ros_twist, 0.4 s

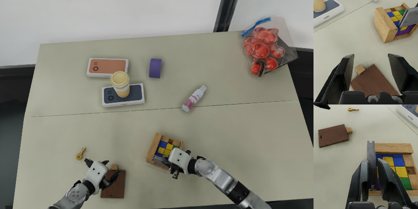R 281 -13 110, 28 83 -49, 95 -32 0, 12. L 251 165 122, 68 -52 -53, -61 -79 0, 50. Camera 48 -8 1058, 43 3 -90, 3 -100 -2

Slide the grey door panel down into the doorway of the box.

right_twist: {linear: {x: 0.004, y: -0.006, z: -0.010}, angular: {x: 0.05, y: -0.01, z: 0.00}}
right_gripper: {position: 0.000}
left_twist: {linear: {x: 0.000, y: 0.000, z: 0.000}, angular: {x: 0.00, y: 0.00, z: 0.00}}
left_gripper: {position: 0.050}
